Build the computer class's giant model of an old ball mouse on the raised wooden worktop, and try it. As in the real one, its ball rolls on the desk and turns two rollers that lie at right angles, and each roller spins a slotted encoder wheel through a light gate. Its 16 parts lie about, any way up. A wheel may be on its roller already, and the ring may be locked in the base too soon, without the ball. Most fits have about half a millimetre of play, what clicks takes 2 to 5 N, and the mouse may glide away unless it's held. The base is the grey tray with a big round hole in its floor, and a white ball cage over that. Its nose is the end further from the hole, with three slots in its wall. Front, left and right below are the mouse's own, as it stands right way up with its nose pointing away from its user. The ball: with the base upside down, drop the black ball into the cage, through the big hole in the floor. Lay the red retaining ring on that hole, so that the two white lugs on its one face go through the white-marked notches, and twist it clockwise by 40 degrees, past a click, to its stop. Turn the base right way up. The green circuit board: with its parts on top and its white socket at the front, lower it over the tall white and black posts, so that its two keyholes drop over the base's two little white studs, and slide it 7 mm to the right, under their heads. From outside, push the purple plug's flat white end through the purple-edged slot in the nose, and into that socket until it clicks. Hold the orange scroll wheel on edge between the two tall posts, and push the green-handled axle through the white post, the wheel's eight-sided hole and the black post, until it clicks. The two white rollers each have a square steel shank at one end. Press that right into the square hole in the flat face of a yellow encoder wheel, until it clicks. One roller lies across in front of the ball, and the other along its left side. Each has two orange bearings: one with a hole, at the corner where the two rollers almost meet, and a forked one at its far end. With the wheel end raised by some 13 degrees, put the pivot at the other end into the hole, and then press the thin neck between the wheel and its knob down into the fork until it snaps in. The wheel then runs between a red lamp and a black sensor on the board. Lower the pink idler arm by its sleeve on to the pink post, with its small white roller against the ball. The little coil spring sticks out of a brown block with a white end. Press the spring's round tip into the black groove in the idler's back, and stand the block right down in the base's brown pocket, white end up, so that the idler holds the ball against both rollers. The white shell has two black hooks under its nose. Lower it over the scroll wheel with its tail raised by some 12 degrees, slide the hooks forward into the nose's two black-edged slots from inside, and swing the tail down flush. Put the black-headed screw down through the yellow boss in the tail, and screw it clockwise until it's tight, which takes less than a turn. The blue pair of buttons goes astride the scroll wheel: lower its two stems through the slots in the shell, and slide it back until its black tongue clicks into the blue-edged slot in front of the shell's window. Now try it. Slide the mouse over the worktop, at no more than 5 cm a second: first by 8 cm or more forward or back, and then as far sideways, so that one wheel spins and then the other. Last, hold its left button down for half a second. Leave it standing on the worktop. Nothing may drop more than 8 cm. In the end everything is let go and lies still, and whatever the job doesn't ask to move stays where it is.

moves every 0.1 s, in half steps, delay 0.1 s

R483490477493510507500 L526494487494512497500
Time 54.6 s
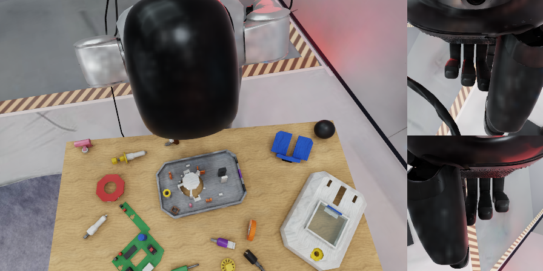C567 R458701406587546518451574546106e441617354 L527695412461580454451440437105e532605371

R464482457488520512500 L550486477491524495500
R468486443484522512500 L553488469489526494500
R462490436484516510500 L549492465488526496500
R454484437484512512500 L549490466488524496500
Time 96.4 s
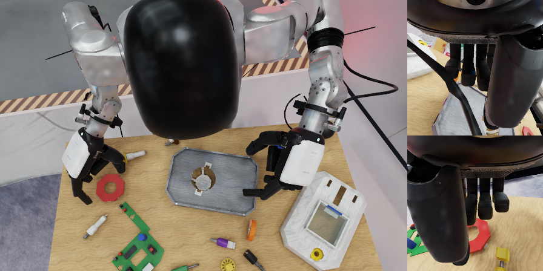C567 R432670287538586466431501427095e430601359 L524641291414549516513491599078e556592363

L556530546510474501505
L537520536508482501505
L539522536508482499505
L547524537509482495505
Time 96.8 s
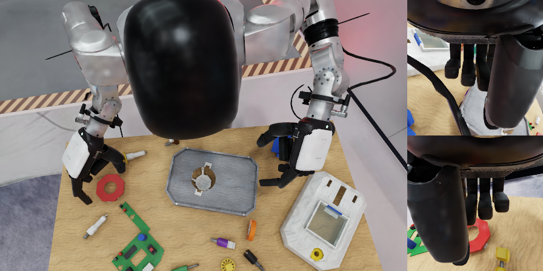C567 R432670287538586466431501427095e430601359 L533646297413549507501487599078e551590368

L563532543509476493505
L544522532506482497505
L546522535507482495505
L551524537507480493505
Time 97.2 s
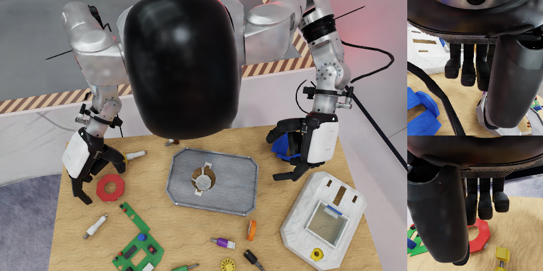C567 R432670287538586466431501427095e430601359 L542651302415553500489484598078e548590370

L564530545508476489505
L548518535505482493505
L549518537505482491505
L557518540504480486505
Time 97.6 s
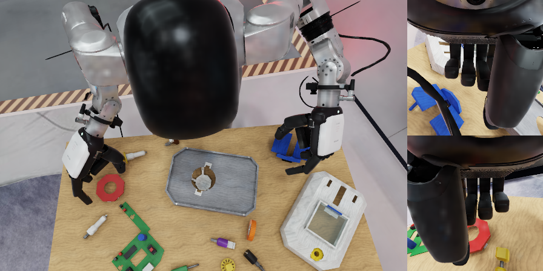C567 R432670287538586466431501427095e430601359 L551656307419558492478482596078e546590372

L572524548504476484505
L551516537504482488505
L553514538502482488505
L561514543502480484505
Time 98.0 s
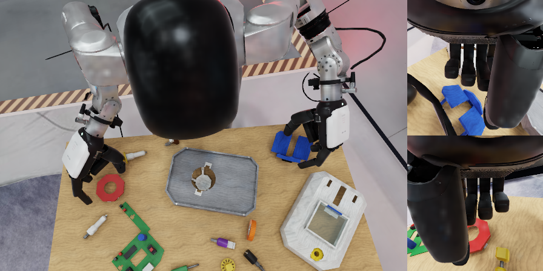C567 R432670287538586466431501427095e430601359 L560661312425564485467483593078e544592372

L574518551503476480505
L555510542502482486505
L554506544500482486505
L562506547499480482505
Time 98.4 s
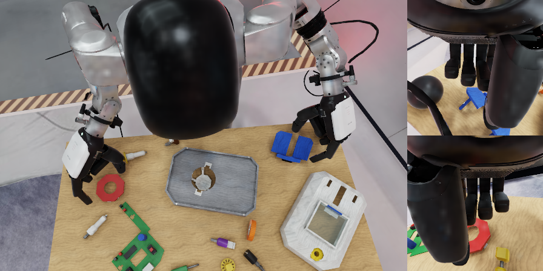C567 R432670287538586466431501427095e430601359 L569665317433571478457487589078e542594373

L567506552499478480505
L552502544500482484505
L547498541502486486505
L543494538500486488505
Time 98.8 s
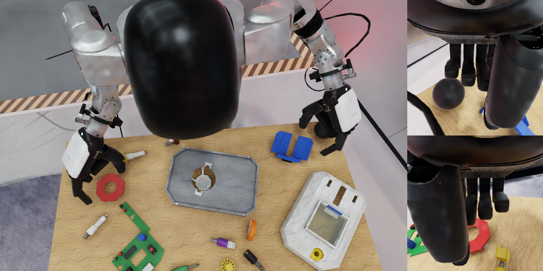C567 R432670287538586466431501427095e430601359 L577667322442576472449492585078e541596373

L541494538500486488505
L535492535499486490505
L532490531499488490505
L530488528499490492505
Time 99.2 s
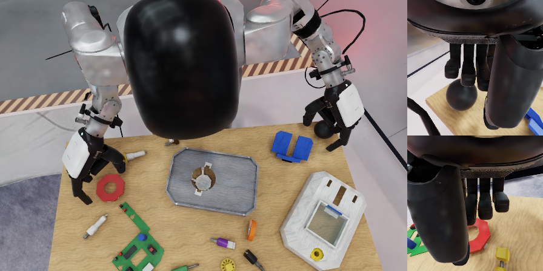C567 R432670287538586466431501427095e430601359 L581669325448579468444496583078e540597372

L528488528501490492505
L526490528501492492505
L529488526501492492505
L524488528501492494500
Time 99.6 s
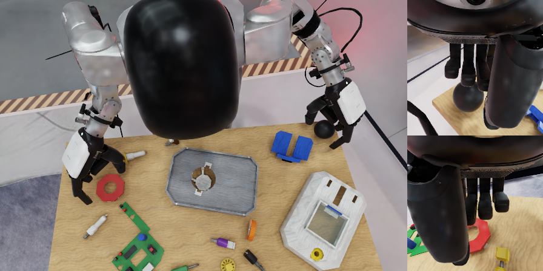C567 R432670287538586466431501427095e430601359 L584669327451580466442498581078e540598372

L521486523501492494500
L518484519501494496500
L516484516501494496500
L514484516
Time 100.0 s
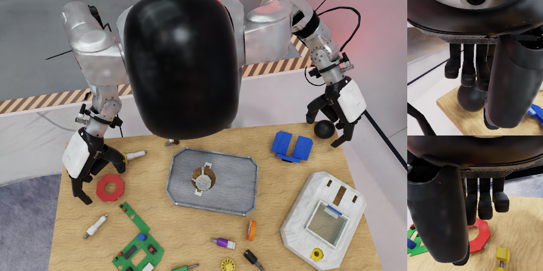C567 R432670287538586466431501427095e430601359 L585670328453581466441499580078e540598372

L514484516
L514484518
L512486512
L509490507
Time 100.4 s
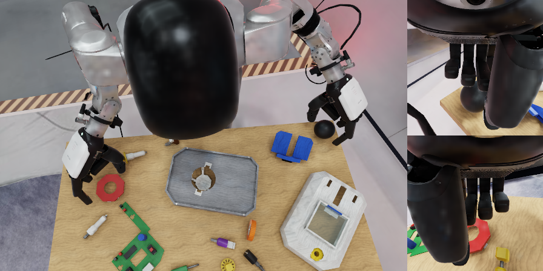C567 R432670287538586466431501427095e430601359 L586669329454582465439499580078e540597372

L503496505
L501498504
hold
hold
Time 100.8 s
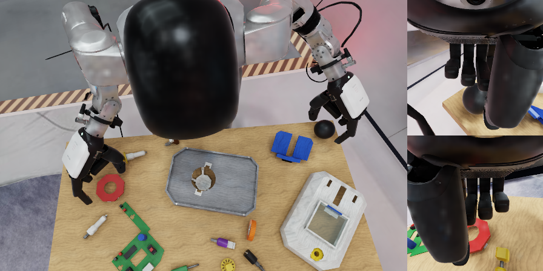C567 R432670287538586466431501427095e430601359 L587668330455582465439500579078e540597372

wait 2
L502512502
L503522505
L501528504
L495528503
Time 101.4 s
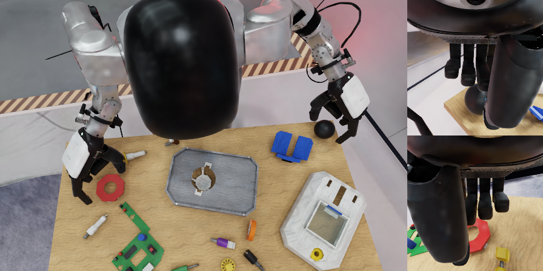C567 R432670287538586466431501427095e430601359 L588669330456582464438501579078e541598372

L494520503
L496518501502502502496
L494520501
L494524499
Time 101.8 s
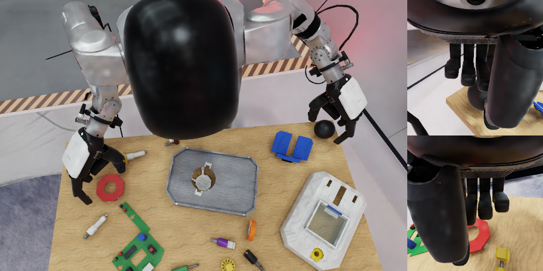C567 R432670287538586466431501427095e430601359 L588672331455582464438501579078e542599370

L494524501
L494518501
L492512501
L492508499
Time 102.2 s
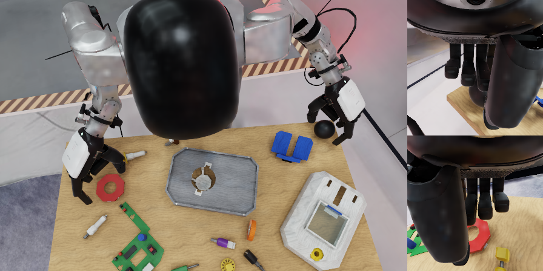C567 R432670287538586466431501427096e430601359 L588674331455582464438500578078e543601369

L492506497500502502460
L492506497500502502460
L492506497500502502482
L492506497500502502485
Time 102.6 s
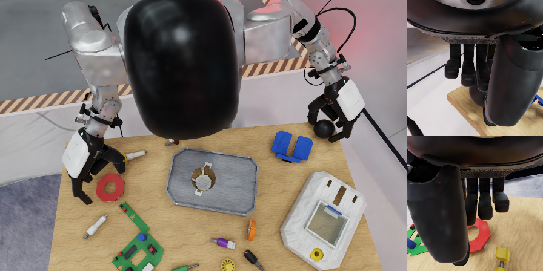C567 R432670287538586466431501427096e430601359 L588674332455582464438501578056e543601369

L494506497500502502485
L494506497502500502485
L494506499
L494504499
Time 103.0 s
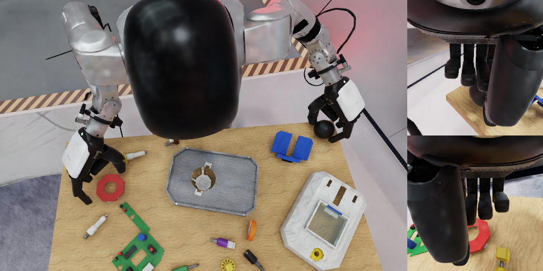C567 R432670287538586466431501427096e430601359 L588674331455582464438501579056e543601369

L494504501
L494504503
L494504503
L494504503
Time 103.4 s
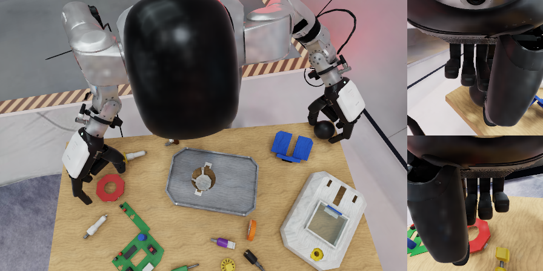C567 R432670287538586466431501427096e430601359 L588675331456582464438501579056e543601369

L494504503
L494504503
L495504503
L495504503
L495504503
L496504501
L496504501
L496492501
L496478501
L498466502
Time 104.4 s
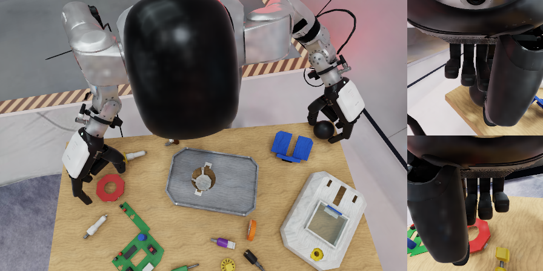C567 R432670287538586466431501427096e430601359 L587674331454582465439499579056e543601369

L512454498497498495490
L523458491493496491490
L526468489491496491490
L523478493493496491490
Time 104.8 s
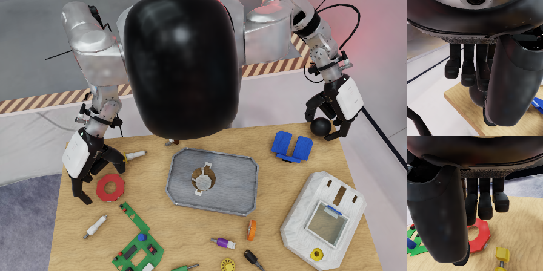C567 R432670287538586466431501427096e430601359 L584671332451581467440496580056e541598372

L523480497495496491490
L523480495495496491490
L523480495495496491490
L521484497495498493490
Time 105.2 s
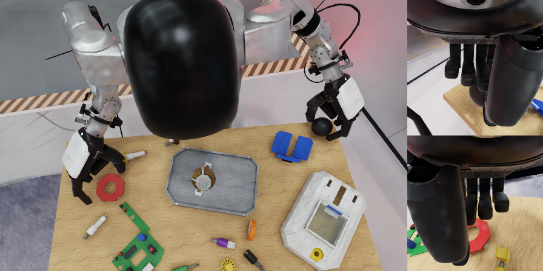C567 R432670287538586466431501427096e430601359 L585671332452581466439497579056e541598372

L514490498
L506496499
hold
hold
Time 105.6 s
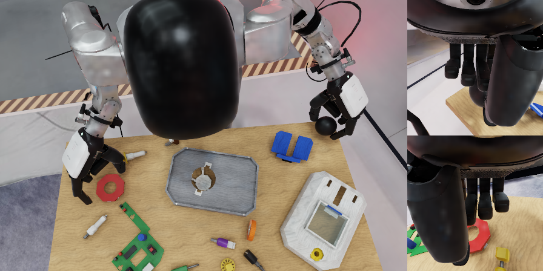C567 R432670287538586466431501427096e430601359 L587669331454582465439500579056e541597372

hold
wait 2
L488462486499514506490
L476426470500528512490
L452404453497538520490
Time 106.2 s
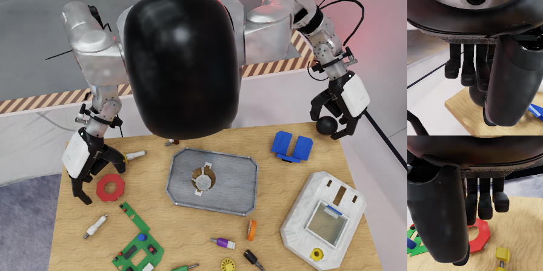C567 R432670287538586466431501427096e430601359 L587666331452581467442498581056e542595372

L438406441495538523490
L428428450494530525490
L428446452493524521490
L427458457493520521490
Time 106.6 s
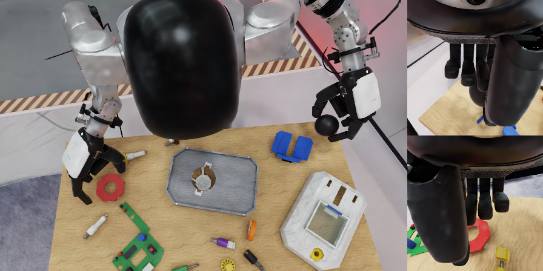C567 R432670287538586466431501427096e430601359 L577651323436574478461493592056e546584373

L425470461495518520490
L422480465496514518490
L418488466496512518490
L444496480498508514490
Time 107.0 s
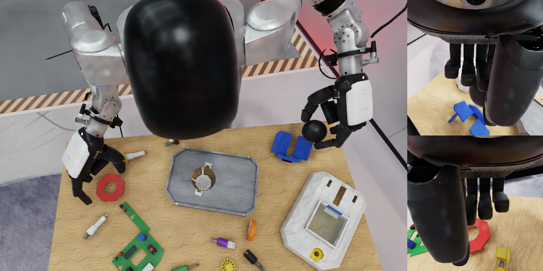C567 R432670287538586466431501427096e430601359 L565646316427567483471493596056e545580373

L444500482498506512490
L434506481498506514490
L417506474498508516490
L439508485499506510490
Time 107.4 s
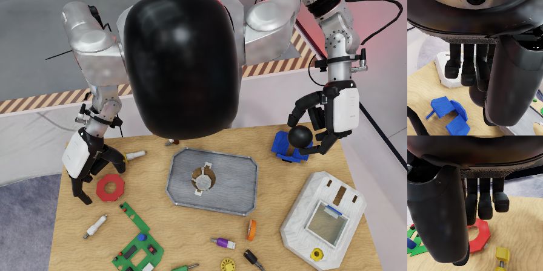C567 R432670287538586466431501427096e430601359 L555645312422561485476493597056e544579374

L440510483499506508490
L432514482497508510490
L415516476496508512490
L438510483497506508490
